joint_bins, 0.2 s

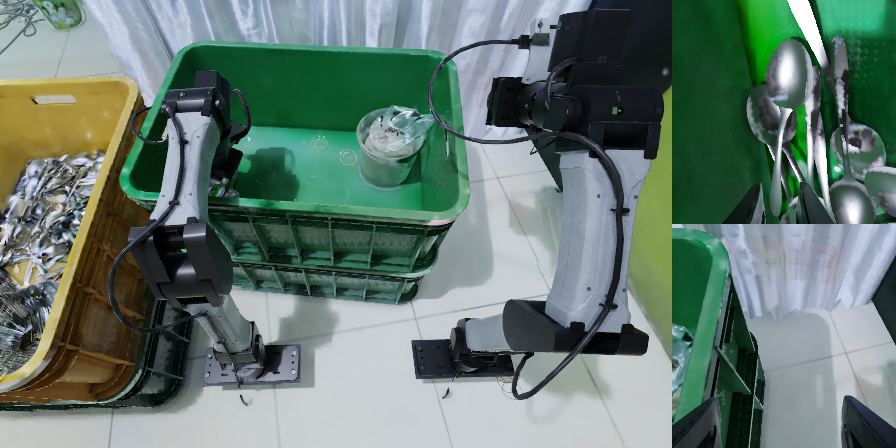R joints -4 81 117 -75 0 0, 330 -253 522, 78 -6 -62, -8 -100 0, 59. L joints 2 100 103 -80 -19 21, 356 298 321, 19 34 -92, -24 -89 -38, 18. Camera -120 33 941, 48 0 -87, -3 -100 -2

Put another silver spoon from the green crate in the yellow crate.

128 128 128 128 128 128 156 127 130 126 129 127 129 46
